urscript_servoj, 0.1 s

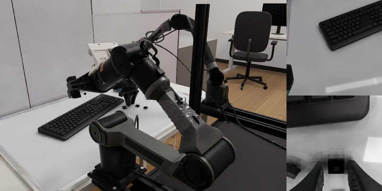R joints 34 118 -71 -6 42 29, 329 -102 25, 8 0 -100, 15 -99 1, 25. L joints -2 -3 -29 -4 67 8, 103 291 253, 83 -10 -55, -15 -99 -5, 100. Camera -427 667 480, 61 -70 -36, -75 -66 0
servoj([0.5921, 2.0659, -1.2461, -0.1041, 0.7361, 0.5046]) # right
rq_move(191) # right
servoj([-0.0397, -0.0467, -0.5021, -0.0721, 1.1628, 0.1334]) # left
rq_move(0) # left

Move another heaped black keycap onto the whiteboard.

servoj([0.5915, 2.0589, -1.2487, -0.1020, 0.7450, 0.5127]) # right
rq_move(178) # right
